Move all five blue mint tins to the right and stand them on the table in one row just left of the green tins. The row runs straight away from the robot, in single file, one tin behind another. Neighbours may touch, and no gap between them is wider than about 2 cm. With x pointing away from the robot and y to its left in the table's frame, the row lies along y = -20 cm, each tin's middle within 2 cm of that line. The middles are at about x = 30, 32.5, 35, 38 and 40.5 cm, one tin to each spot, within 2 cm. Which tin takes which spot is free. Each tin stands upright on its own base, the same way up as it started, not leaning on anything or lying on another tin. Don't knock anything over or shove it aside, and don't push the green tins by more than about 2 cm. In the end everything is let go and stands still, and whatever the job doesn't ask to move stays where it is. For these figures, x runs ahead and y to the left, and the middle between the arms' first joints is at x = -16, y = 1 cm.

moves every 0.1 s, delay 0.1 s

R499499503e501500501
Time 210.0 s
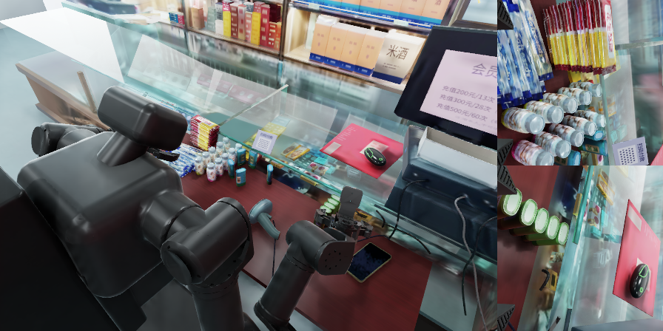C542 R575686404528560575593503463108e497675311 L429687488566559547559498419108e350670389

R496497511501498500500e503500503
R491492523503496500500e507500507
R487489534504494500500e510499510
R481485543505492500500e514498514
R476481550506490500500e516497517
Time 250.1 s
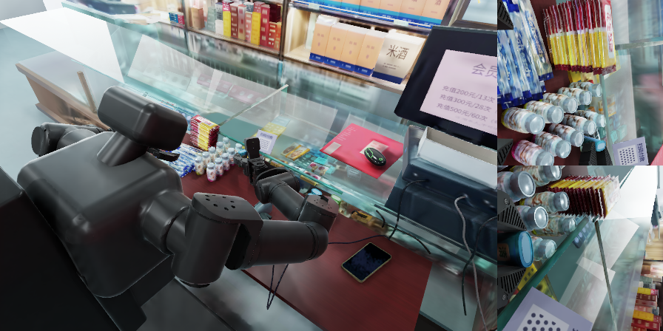C542 R494694493472538588595500530040e536642357 L429687488566559547559498419108e350670389

R502496496
hold
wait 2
R505498492500502500490
R511497485500504500490
R522497470499509500490
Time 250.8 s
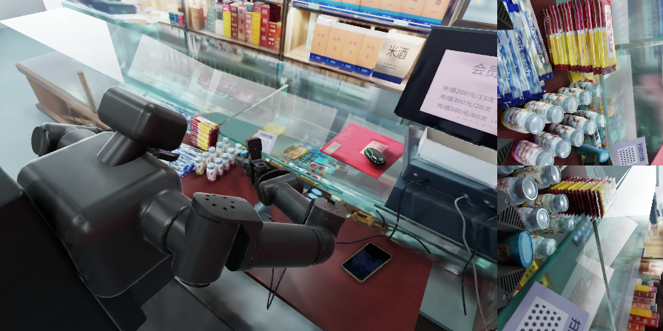C542 R496692489474537589596500528040e540641352 L429687488566559547559498419108e350670389

R528497458499514501490
R532497450500520501490
R533496446500524501490
R531496444500527501490
R532495445500529501490
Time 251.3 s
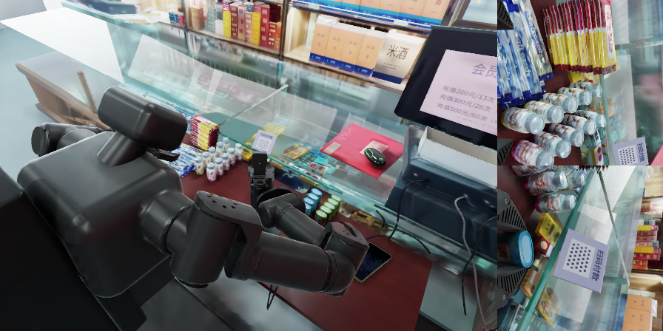C542 R514690466508537592600499492040e545641333 L429687488566559547559498419108e350670389

R528497445500528501490
R527497444500528501490
R523500442500528501490
R520501440500527501490
R520505444500522502490
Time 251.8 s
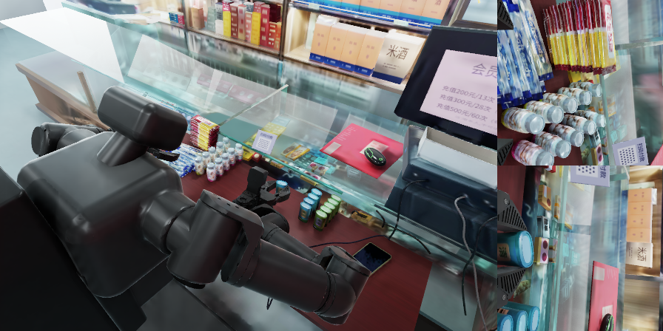C542 R531687436555537575581499441040e543645321 L429687488566559547559498419108e350670389

R522507449500518501490e491509472
R527512464499512500490e492506472
R527518477499507501490
R522517488500504500490
R512517496
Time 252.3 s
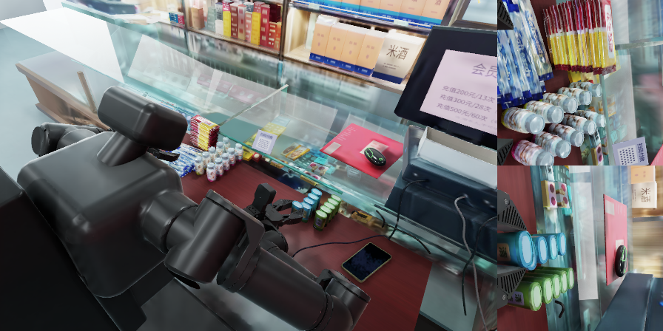C542 R542692417571538560564501423040e540648311 L429687488566559547559498419108e350670389

R505514500
R502511501e493508495
R500506501500499500514e493507494
R501504499500500500511
R501502499500500500508
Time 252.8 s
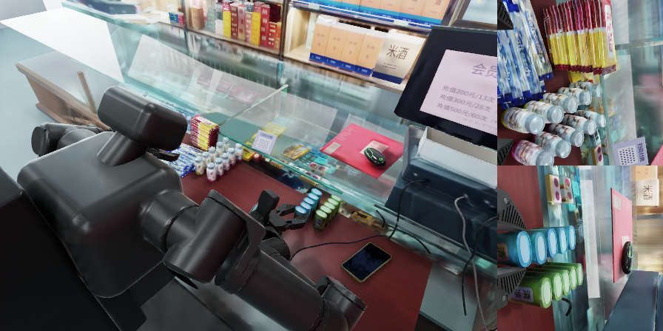C542 R545697417571537560564501423044e538650309 L429687488566559547559498419108e350670389

hold
hold
hold
R496491495
R491481491499500501500
R488469488490495511500
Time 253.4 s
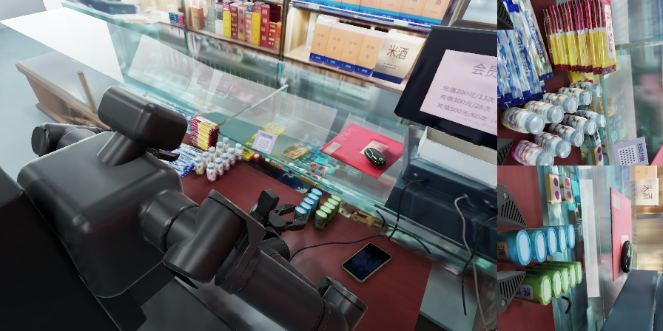C542 R543696416571538559564500423049e539648308 L429687488566559547559498419108e350670389

R488460488482490519500
R495451494487491514540
R498458497491494509540
R501476500497497504540
R504487503501499499531
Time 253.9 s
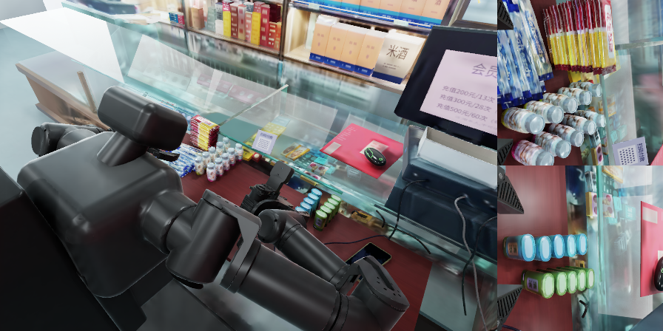C542 R538682410551568553572500431083e548630304 L429687488566559547559498419108e350670389

R500498500500500500519
R500499500500500500510
hold
hold
hold
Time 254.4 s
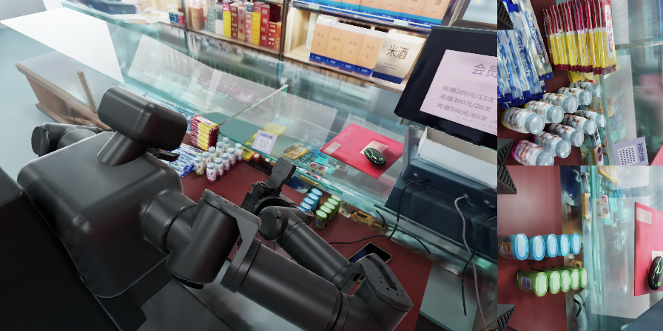C542 R539680410551567554573500431109e549629304 L429687488566559547559498419108e350670389

hold
hold
hold
hold
hold
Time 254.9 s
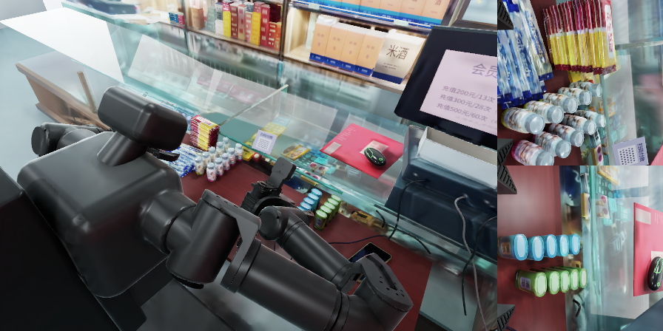C542 R539680410551567554573500431109e549629304 L429687488566559547559498419108e350670389

hold
hold
hold
hold
hold
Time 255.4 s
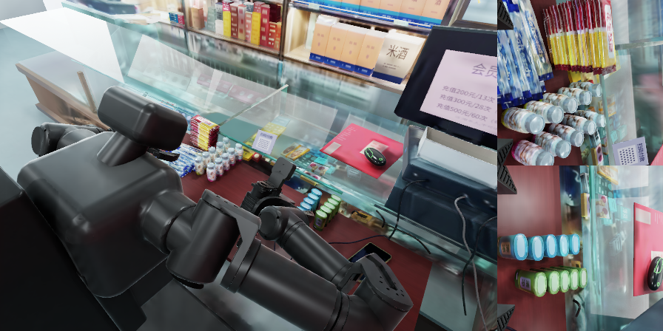C542 R539680410551567554573500431109e549629304 L429687488566559547559498419108e350670389

done
